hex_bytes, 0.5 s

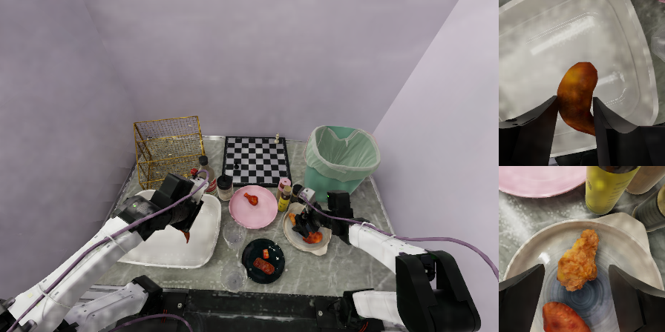R 212 762 358, -62 63 47, 61 1 79, 71. L -186 641 305, 12 84 53, 88 16 -46, 37. Camera 809, 2 77 63, 100 -3 0

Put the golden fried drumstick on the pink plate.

7917FF85B8007F88082878008008008008008009E1
